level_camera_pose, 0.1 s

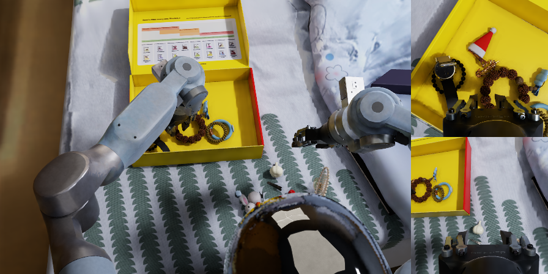R 230 1045 536, -23 94 27, 97 22 7, 57. L -73 1186 649, -8 99 11, 83 0 56, 31. Camera 1223, 0 88 47, 100 0 0
R557761384477594527597522507057 L482796412492599511583500556031

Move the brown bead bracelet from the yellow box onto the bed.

R557761384477594527597522507058 L481799412492599511583500556031
